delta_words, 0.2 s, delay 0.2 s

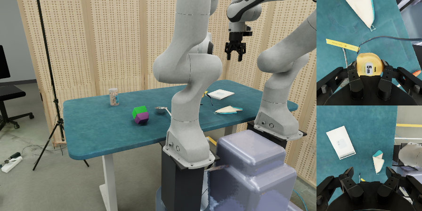R 450 215 1270, 4 100 -5, 40 -6 -91, 85. L 230 387 1146, -1 100 0, -10 0 -100, 55. Camera 500, 0 37 93, 100 0 0

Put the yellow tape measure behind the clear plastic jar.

L left 5 up 6 near 4 cw 1 close 40
